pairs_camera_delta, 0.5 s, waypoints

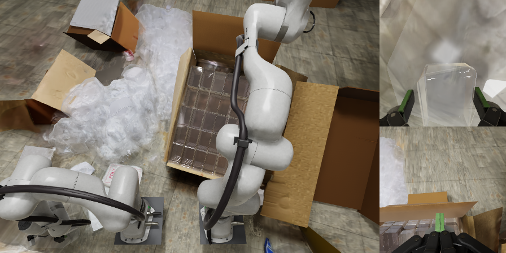R 367 -464 853, 17 -25 95, 96 25 -11, 0. L -761 621 1194, -2 54 84, -54 -71 45, 91. Camera 1380, 2 -54 -84

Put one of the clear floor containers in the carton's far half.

R: position x=+0 y=-1 z=+0 rotation rx=+0.2 ry=+0.1 rz=+0.0 | L: position x=-2 y=-1 z=+0 rotation rx=+0.0 ry=-0.1 rz=+0.0 grip=-43
